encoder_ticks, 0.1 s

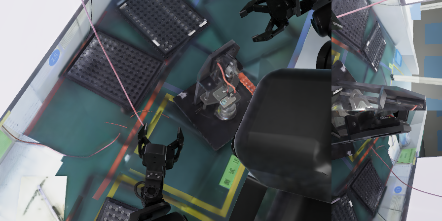R joints 31 -21 -48 -91 -15 -3 88, 256 -468 225, 64 67 -38, 72 -69 -2, 82. L joints 6 21 -38 -103 6 10 -30, 339 -98 177, 33 -91 -26, -94 -34 1, 83. Camera 165 223 1207, 17 -33 -93, -89 -46 0
2399,1804,1507,1007,1877,2009,3049,82,2116,2285,1616,871,2111,2163,1703,83

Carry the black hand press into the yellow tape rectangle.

2414,1769,1550,1079,1829,1923,3065,82,2073,2263,1581,905,2105,2163,1661,83
